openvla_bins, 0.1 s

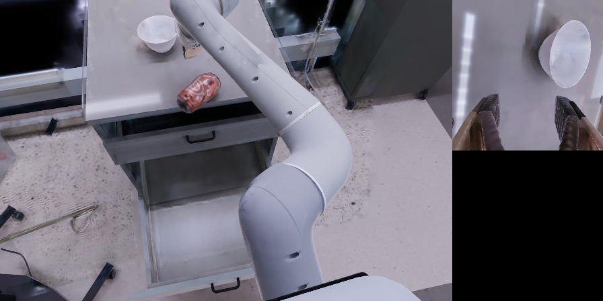R -112 -290 807, -29 -5 96, -32 -94 -15, 57. Camera 672, 0 -49 -87

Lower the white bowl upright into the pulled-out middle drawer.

109 126 137 131 127 123 86
